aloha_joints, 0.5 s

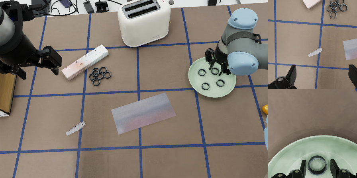R joints 81 -61 101 -132 -93 37, 624 -343 18, -1 -4 -100, -72 -70 3, 45. L joints -89 -84 -97 -87 90 -3, 465 255 331, 4 0 -100, 8 -100 0, 87. Camera 181 -21 813, 42 4 -90, -3 -100 -6
[-1.546, -1.465, -1.688, -1.519, 1.574, -0.050, 0.99, 1.421, -1.069, 1.760, -2.298, -1.617, 0.645, 0.52]

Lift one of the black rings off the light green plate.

[-1.546, -1.465, -1.688, -1.519, 1.574, -0.050, 0.99, 1.425, -1.067, 1.760, -2.300, -1.617, 0.646, 0.47]
